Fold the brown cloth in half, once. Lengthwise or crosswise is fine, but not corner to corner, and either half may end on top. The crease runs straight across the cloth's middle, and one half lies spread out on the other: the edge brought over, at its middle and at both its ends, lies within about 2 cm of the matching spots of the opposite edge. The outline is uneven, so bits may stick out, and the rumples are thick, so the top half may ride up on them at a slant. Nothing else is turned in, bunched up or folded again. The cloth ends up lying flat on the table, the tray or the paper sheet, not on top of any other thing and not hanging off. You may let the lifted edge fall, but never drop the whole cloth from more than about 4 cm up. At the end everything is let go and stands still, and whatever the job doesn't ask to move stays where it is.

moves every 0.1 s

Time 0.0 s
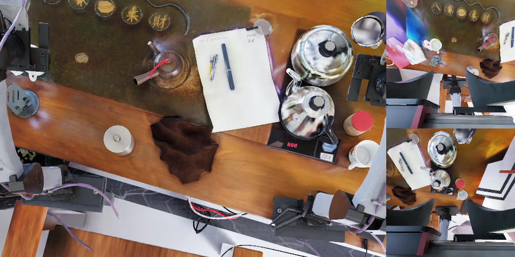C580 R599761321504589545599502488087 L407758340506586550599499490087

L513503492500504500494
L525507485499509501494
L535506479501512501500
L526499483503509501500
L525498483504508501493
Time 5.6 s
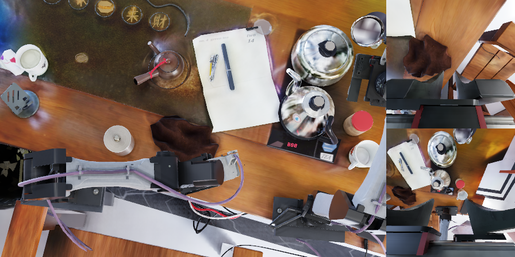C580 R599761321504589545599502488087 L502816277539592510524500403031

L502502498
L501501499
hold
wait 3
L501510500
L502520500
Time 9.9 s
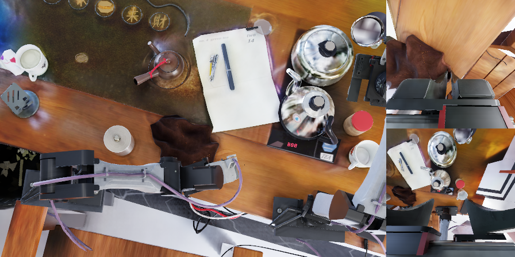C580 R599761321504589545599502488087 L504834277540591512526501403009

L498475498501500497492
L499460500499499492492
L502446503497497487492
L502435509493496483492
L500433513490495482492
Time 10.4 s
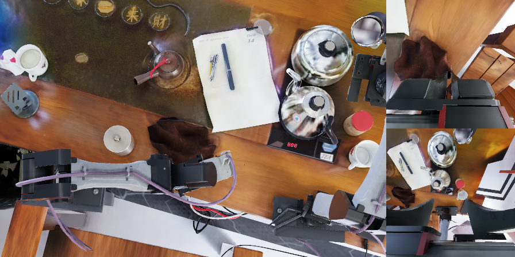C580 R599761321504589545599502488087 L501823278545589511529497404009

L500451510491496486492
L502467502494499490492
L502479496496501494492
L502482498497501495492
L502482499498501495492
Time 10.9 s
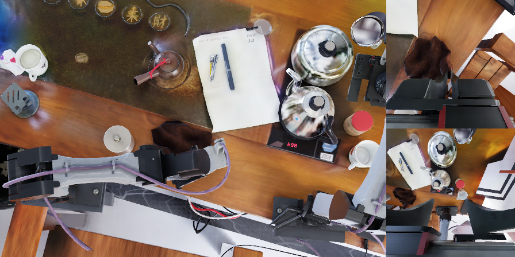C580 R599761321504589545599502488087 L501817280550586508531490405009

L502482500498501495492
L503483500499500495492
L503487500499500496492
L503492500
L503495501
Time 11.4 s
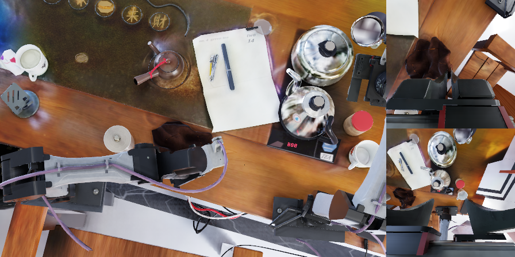C580 R599761321504589545599502488087 L500814279553585506530488406009

L503496501
L503496501
L503496501
L503497501
L502498501
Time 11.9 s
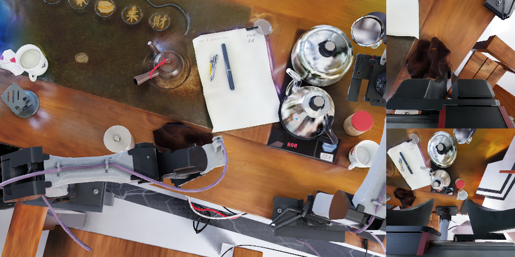C580 R599761321504589545599502488087 L501813279553584506530487406009

hold
hold
hold
hold
L494491511495499497492
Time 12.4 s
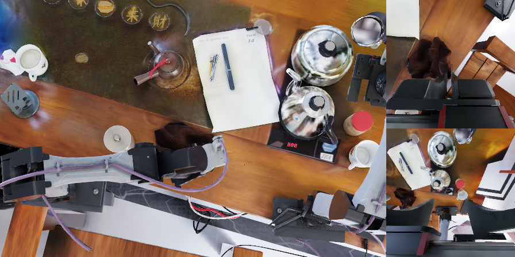C580 R599761321504589545599502488087 L501813280554584506531486406009

L489481523490497493492
L487480526488497492492
L488486517490501493492
L490497507491504496492
L491501504492505497492
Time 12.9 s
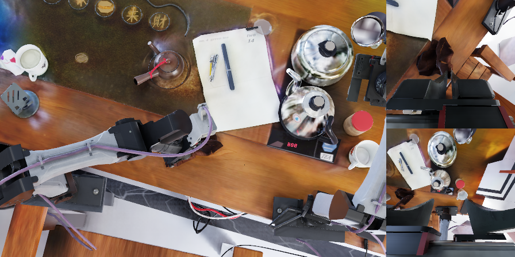C580 R599761321504589545599502488087 L498806291561579501537473411009

L491503502494505498492
L491504501495504499492
L491505500495504499492
L491506500496503500492
L491507501496503500492
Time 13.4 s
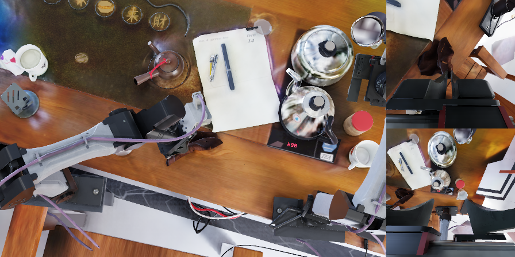C580 R599761321504589545599502488087 L496804295565576496536465414009

L491507500496503500492
L493508498497503500492
L494509495498504501492
L494509494498504501492
L494509495499503502492
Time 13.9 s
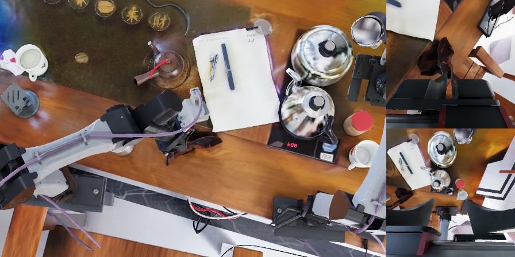C580 R599761321504589545599502488087 L496804296566575494535462415009

L494510495499503502492
L494510495499503502492
L495510495499503502492
L496507497
L498503498
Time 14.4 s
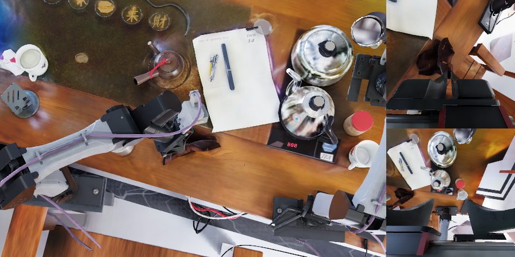C580 R599761321504589545599502488087 L494806295565576492534462414009

L499502499
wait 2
L498502503501499501492
L497503506503498502492
L496505509503497502492
L495508511502496502492
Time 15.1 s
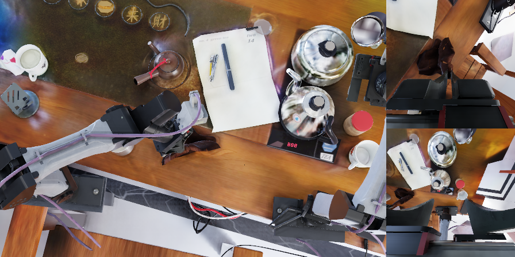C580 R599761321504589545599502488087 L494806295564576492534462414009

L494510513501496501492
L495511514500496500492
L496510515499497499492
L496510513498498499492
L496509513496499499492
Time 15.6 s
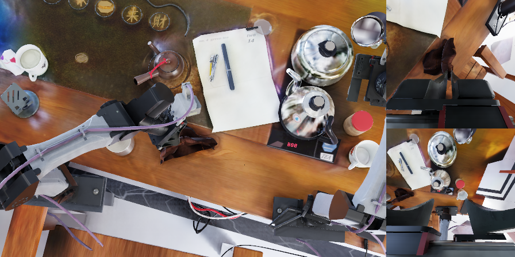C580 R599761321504589545599502488087 L491809301565576495538461416009

L496509513495499499492
L496508513493500498492
L497507512492500497492
L497507512491501497492
L498506511490501496492
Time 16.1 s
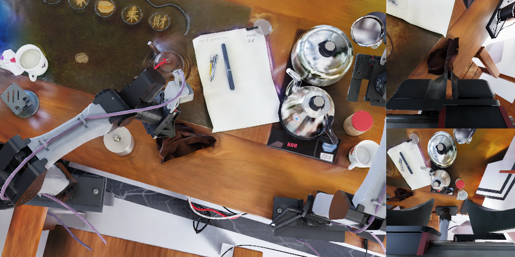C580 R599761321504589545599502488087 L487812306567573490540453421009

L498506512489501495492
L499506512489501495492
L499507513488502494492
L499507514489502494492
L499508514490502494492
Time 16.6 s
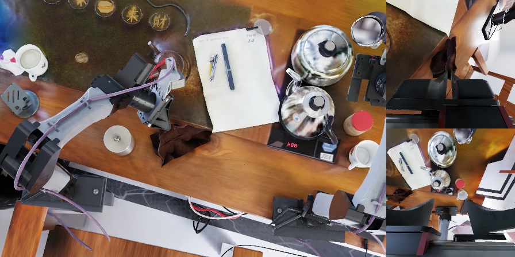C580 R599761321504589545599502488087 L484816311571567480539439431009

L500506513491502495492
L503502511494502495492
L504500511496502495492
L504500511496501496492
L504502512496501496492
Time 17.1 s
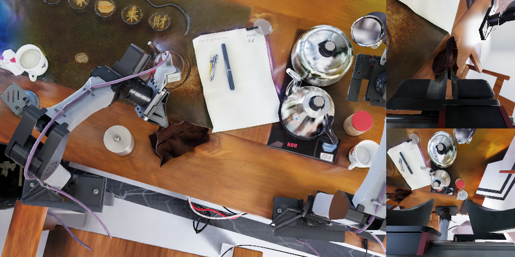C580 R599761321504589545599502488087 L483818313573563474536432437009

L504502512497501497492
L503502512497501497492
L502502513498500497492
L502503512
L503502510
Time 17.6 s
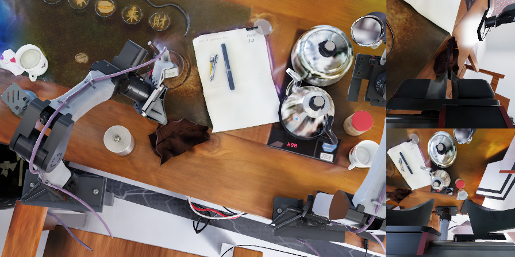C580 R599761321504589545599502488087 L482819315575559471534427441009

L504501509
L505500509
L504501509
L504501508
L504501508
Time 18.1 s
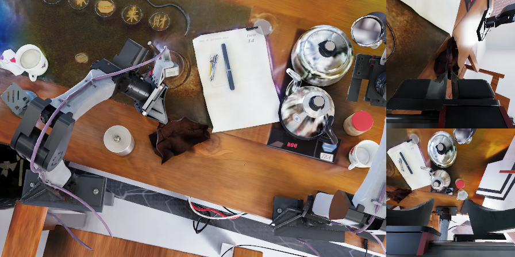C580 R599761321504589545599502488087 L483819316576559471534427441009

L503501506
L502501504
L501501502
hold
hold
hold
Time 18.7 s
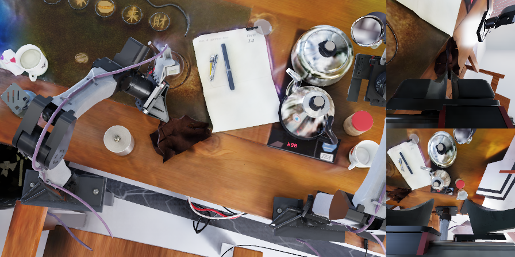C580 R599761321504589545599502488087 L483820317576558471533427440009

L500500501500500501522
L500500501500500501522
L499500501500500501516
L499500499
hold
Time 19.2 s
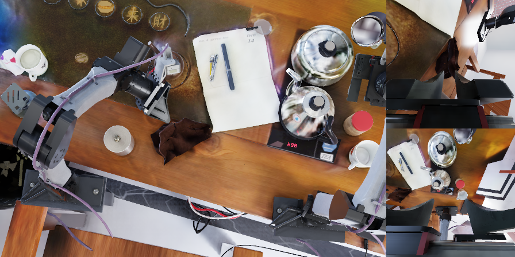C580 R599761321504589545599502488087 L483820318575559471534428440029

hold
L496497500
L492494502
L486483508506500502508
L482473513512500505508
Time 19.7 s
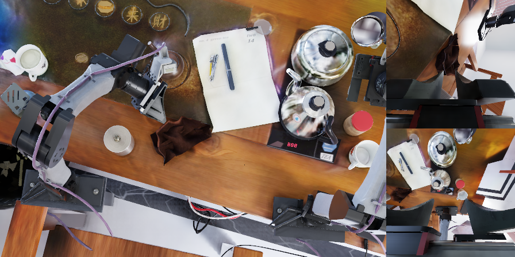C580 R599761321504589545599502488087 L480819318574560470537427443032

L488462517518500506509
L495454521523500506500
L504453520523500507506
L508457517521500509500
L507472509515500507500
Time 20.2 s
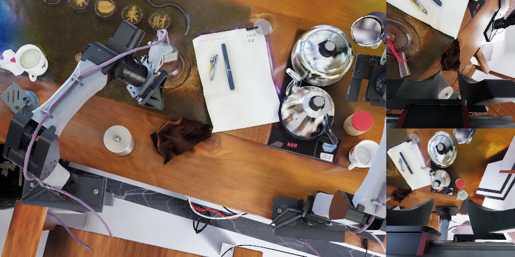C580 R599761321504589545599502488087 L479803326567573485543446427044

L503484504509498504500
L498492499504498503500
L499493497502498501500
L501491497
L503491497
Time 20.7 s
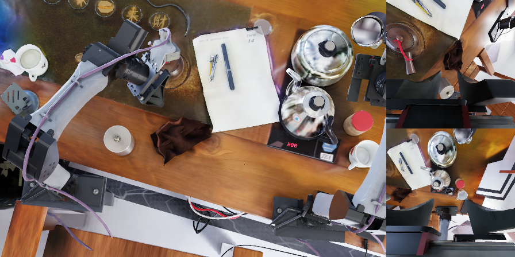C580 R599761321504589545599502488087 L479801327564576489545451425044

L502492497
L502494498
L501498500
hold
hold
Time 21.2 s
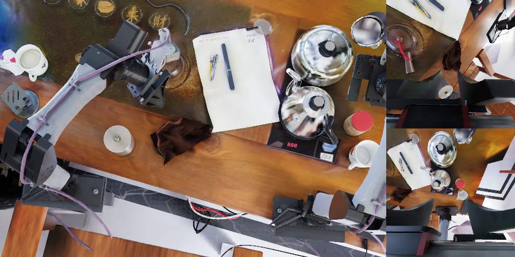C580 R599761321504589545599502488087 L479799326564576490546452425044

hold
hold
hold
hold
hold
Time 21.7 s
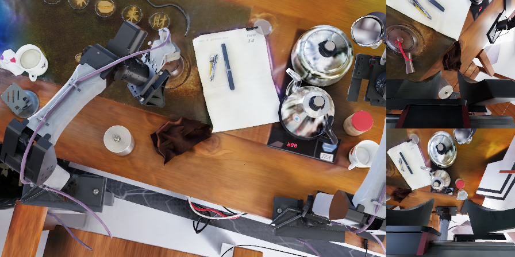C580 R599761321504589545599502488087 L479799326565576491545452425044

hold
hold
hold
hold
hold
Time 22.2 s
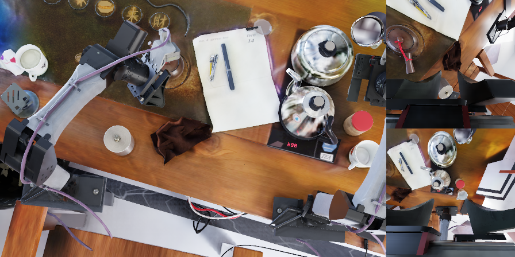C580 R599761321504589545599502488087 L479799326565576491545452425044

done
